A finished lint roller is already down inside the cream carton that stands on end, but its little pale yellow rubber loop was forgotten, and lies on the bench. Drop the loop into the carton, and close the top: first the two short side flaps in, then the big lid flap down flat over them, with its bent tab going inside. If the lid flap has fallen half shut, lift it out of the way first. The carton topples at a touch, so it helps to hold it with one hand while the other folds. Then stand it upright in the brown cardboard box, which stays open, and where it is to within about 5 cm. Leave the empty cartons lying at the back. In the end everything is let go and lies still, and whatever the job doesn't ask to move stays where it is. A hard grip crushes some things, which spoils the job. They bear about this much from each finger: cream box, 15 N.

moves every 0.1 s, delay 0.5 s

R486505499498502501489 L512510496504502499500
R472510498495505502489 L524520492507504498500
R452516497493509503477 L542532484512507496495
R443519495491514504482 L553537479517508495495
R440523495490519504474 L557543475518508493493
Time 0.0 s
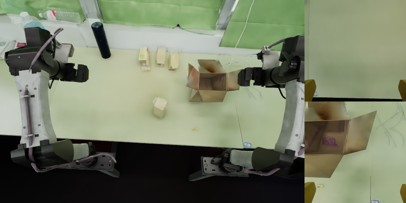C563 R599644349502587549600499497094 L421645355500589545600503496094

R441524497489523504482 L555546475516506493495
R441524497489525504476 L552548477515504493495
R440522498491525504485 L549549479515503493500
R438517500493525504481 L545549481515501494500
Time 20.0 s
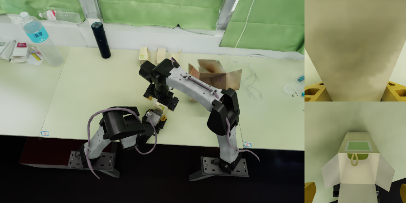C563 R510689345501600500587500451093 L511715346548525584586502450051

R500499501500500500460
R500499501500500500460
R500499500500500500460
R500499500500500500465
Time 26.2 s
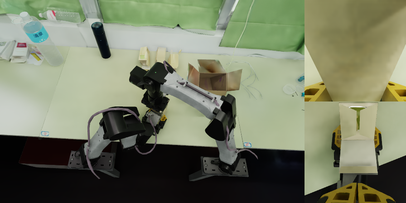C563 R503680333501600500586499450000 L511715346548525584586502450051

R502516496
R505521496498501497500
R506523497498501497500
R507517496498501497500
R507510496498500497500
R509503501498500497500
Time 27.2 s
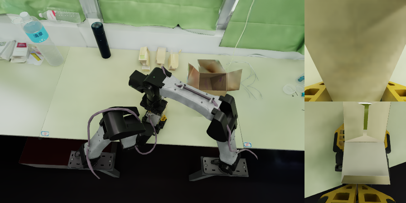C563 R501685333499600501587501450000 L511715346548525584586502450051

R517501528
R517508527
R516514525498499497500
R514521522497498497500
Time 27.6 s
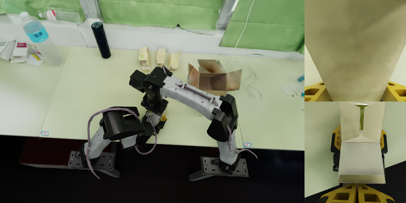C563 R502685333500600501587500450000 L511715346548525584586502450051

R513527520497498497500
R511534515496498496500
R512539508495498494500
R511539502494498493500
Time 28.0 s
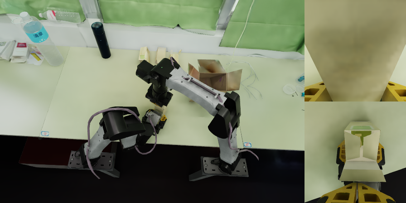C563 R507682342498600502586503449000 L511715346548525584586502450051

R510536500494499493500
R510530500494500494500
R510526501494500494500
R510524501494500494500
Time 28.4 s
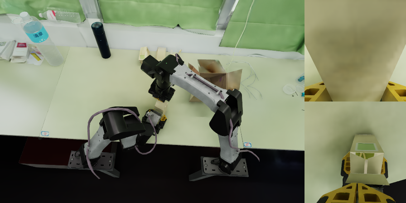C563 R509683348495600505586507449000 L511715346548525584586502450051

R510524501495500494500
R509524500495500494500
R509524500494500494500
R508520500495500495500
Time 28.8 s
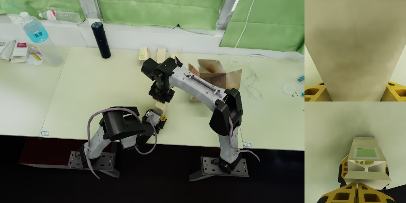C563 R509688348496600505587506450000 L511715346548525584586502450051

R506512500497500497500
R503504498
R503504498
R503504498
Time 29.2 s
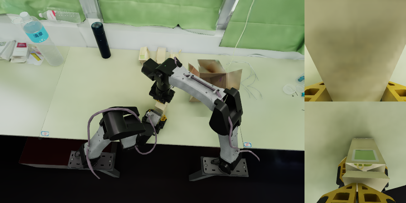C563 R510690348498600503587504450000 L511715346548525584586502450051

R503504498
R503504499
R503504498
R503504498
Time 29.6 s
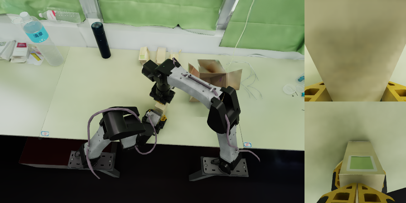C563 R511693349500600501587501450000 L511715346548525584586502450051

R503504498
R503504498
R503504499
R502498498500500498514
R502491497501500497514
R499486496508500495535
R494482496515500494525
R491483497519500493534
R489483495520501494523
R492485497517502497518
R494486499514503500507
R494485500510502502500
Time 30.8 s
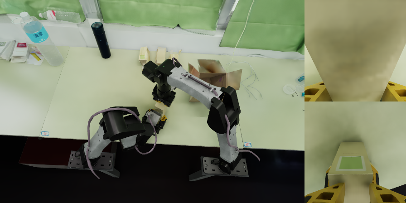C563 R514692347506600501587496451032 L511715346548525584587501450051

R495482499508502503500
R493481500507501505500
R493481499506501505500
R492480498505501505500
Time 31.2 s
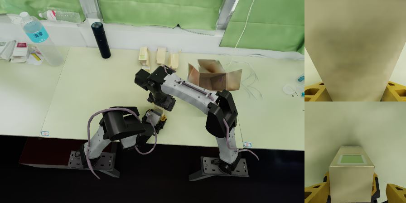C563 R512693346516598515587493452064 L510715346548525584587502450051

R492480498505501505500
R493481499505501505500
R494483501504500505500
R496488502503500503500
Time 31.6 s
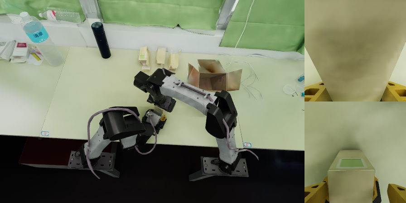C563 R513694346518597518587493451066 L510715346548525584587502450051

R497494502
R497498501
R498500501
hold
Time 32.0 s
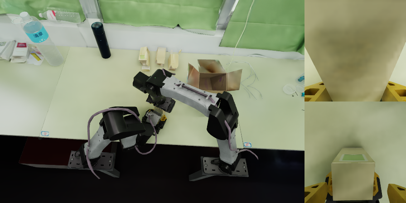C563 R512691345516597520587496450066 L510715346548525584587502450051

hold
hold
R501509502
R501516503
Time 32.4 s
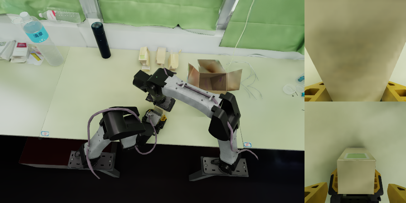C563 R511689346514596523587499450066 L510715346548525584587502450051

R503523503
R509529501497500497500
R511528499496500496500
R510525498497500496500
R509521498497499496495
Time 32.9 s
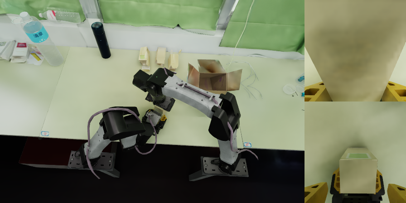C563 R510688347513596524587501450066 L510715346548525584587502450051

R510520497496499496495
R510520497496500496495
R509520497496500496495
R509520498496500496495
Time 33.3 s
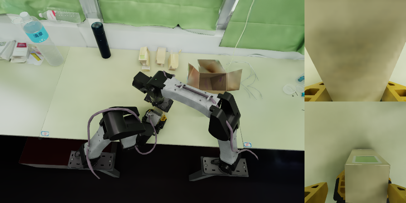C563 R509693347511596525587503450066 L510715346548525584587502450051

R508520498496500496495
R507519498496500496495 L499500499501501501520
R507517498496500496495 L498500497500501501520
R507508498496500496495 L493499487500500501511
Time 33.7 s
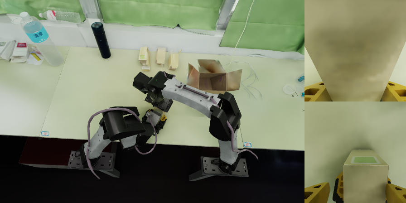C563 R509693347511596526587504450061 L510715346548525584587501450051

R507499498496500496500 L487497479
R511482502498498498500 L483486473
R513464508502496501500 L480474474501497497500
R518447514505493505500 L479465476501496497506
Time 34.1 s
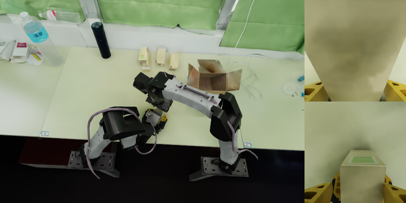C563 R509693347511596526587504450054 L511714346548525584587501450064

R523432516508492507500 L478463477501495497506
R524422517510490508500 L483471487502494495500
R525423516510490507500 L488482497502494494500
R525428516510489506500 L489498502500494499500
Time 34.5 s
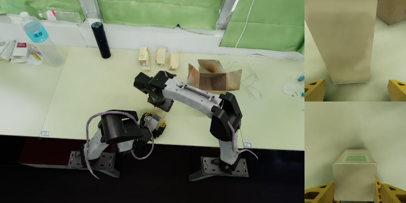C563 R511691346514596524587500451050 L508714338551527582584504446070

R526431516509489505500 L491500502500495500500
R519453510506491503500 L493499502500496499500
R510474505504493502500 L494497502501496498500
R504492499500495500500 L495498501500497499500
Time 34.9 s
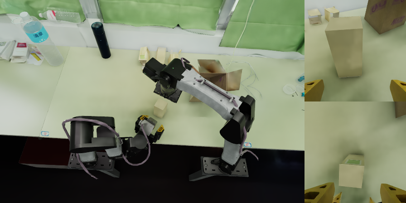C563 R517675350507595530589507456050 L504704330552526581584503445075

R502498499499497500500 L497498501
R502497499 L498499501
R502497499
R502497500
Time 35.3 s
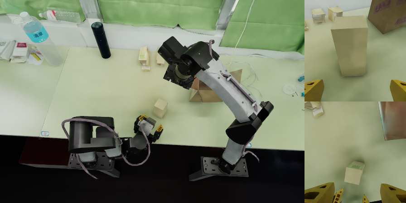C563 R525652355498592540592517465050 L503704331550526583585503448075

R501497500
R500498500
hold
hold
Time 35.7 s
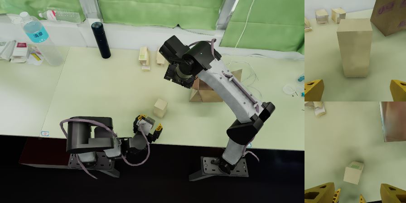C563 R525652355498592540593516468050 L502703331548525584586502450075

hold
R495511497498502499500
R490524494497504498500
R482544489494507496510
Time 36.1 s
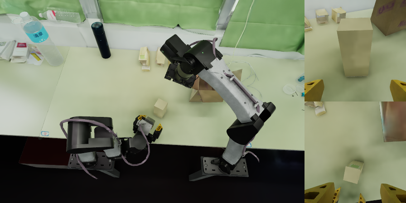C563 R525651355497592540593517468050 L502703331548525584586502450075

R476562484491509493510
R471571482490510492510
R471577484490512490505
R475575485490512490505
R479568485492511491500
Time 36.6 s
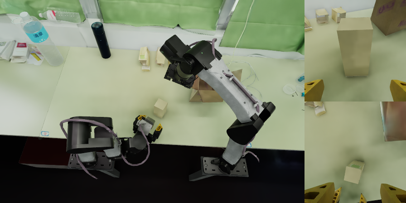C563 R525654354497592539593517466052 L502703331548525584586502450075

R485553488494509493500
R490543489495507494500
R494532491496505495500
R497526492497503495500
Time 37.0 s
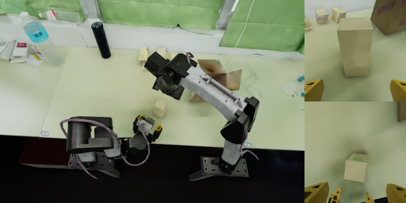C563 R515671350504595530591509459064 L502703331548525584586502450075

R498523492497502495500
R499522493497501495500
R499522493497501495500
R499522493497501495500
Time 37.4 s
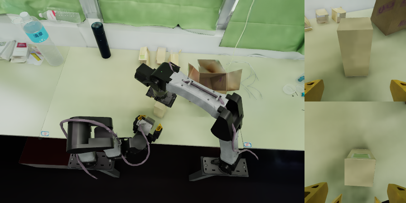C563 R511681348509596525588504453066 L502703331548525584586502450075

R499519494498501496500
R500511497
R500503499
hold
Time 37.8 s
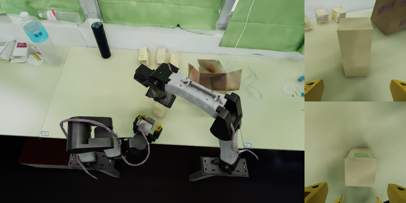C563 R510683348510596524587504451066 L502703331548525584586502450075

hold
R501507503
R502515505501499500500
R505520505
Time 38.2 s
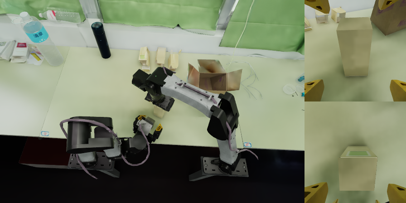C563 R510688346514597522587499450066 L502703331548525584586502450075

R507520505500498498500
R507515505
R506511504
R505506504500498499495
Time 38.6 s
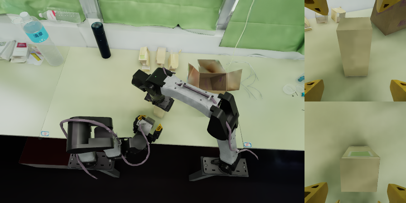C563 R509690346513597522586500449066 L502703331548525584586502450075

R505502504500498499495
R504499505500499499495
R504499505500499499495
R504498505500499499495
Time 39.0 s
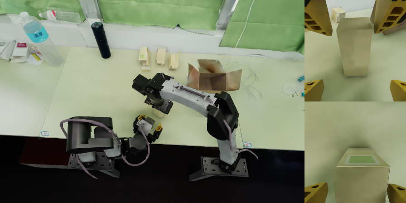C563 R509697346513597522587500450066 L502703331548525584586502450075

R504499505500499499495
R504499505500499499495
R503499504500500499495
R501499502501500500495
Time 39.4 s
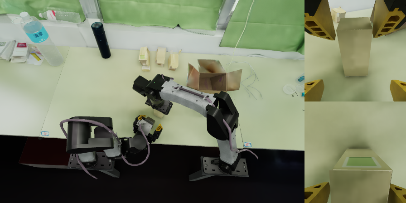C563 R509698346513597522587500451060 L502703331548525584586502450075

R499499502501500500495
R500498501501500500495
R500497501501500500495
R500488501501500500508
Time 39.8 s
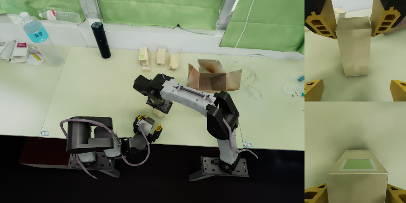C563 R510698347513597522587499451054 L502703331548525584586502450075

R500478501
R503462505503498503500
R505449511506496506500
R513436513508494508500
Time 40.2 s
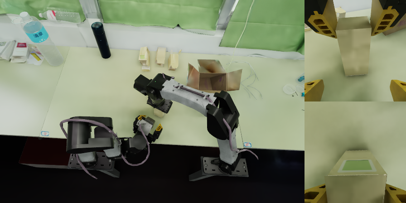C563 R510698347513597522587499451051 L502703331548525584586502450075

R517419515512492511500
R519410516514491513500
R521409515514490512500
R522414514513490510500
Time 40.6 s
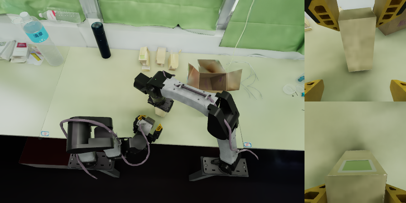C563 R512694347516596521588496452050 L502703331548525584586502450075

R522419513512489509500
R514442507509491507500
R506462501507494506500
R500479496504496505500
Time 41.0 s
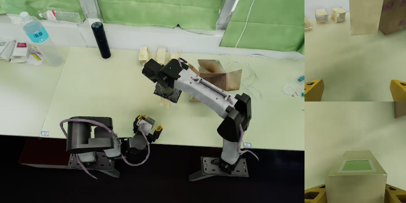C563 R519675351509595528590504458050 L502703331548525584586502450075

R500484495502497504500
R500484495502498504500
R500484495503499505500
R499486496503499505500
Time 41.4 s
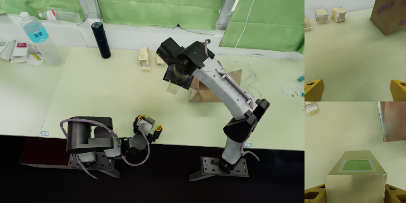C563 R525656356502593537593512465050 L502703331548525584586502450075

R499488496502499504500
R498493498501499503500
R497498500
R498501500
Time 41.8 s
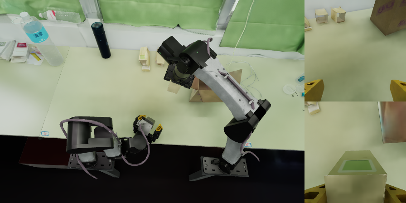C563 R526655356501593538594512468050 L502703331548525584586502450075

hold
hold
hold
hold
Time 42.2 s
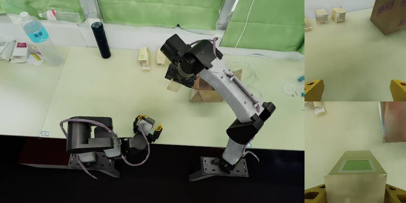C563 R526651355498592540593516468050 L502703331548525584586502450075

R523501510499498498500
R546501521498495496500
R566502528496493494500
R571505528495490493500
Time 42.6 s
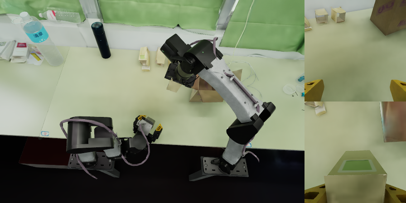C563 R525651355497592539593517469050 L502703331548525584586502450075

R566509525494486492500
R563513524493484492500
R554518521492484493500
R546522518492485494500
R530531515491486495500
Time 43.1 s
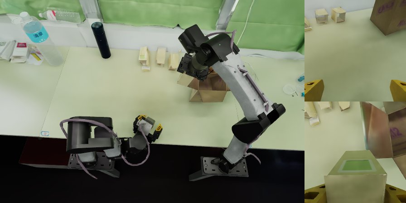C563 R541649363498592540594516468050 L502703331548525584586502450075

R521540513490488495500
R512556507487489495500
R510565504487491495500
R507570500487493496500
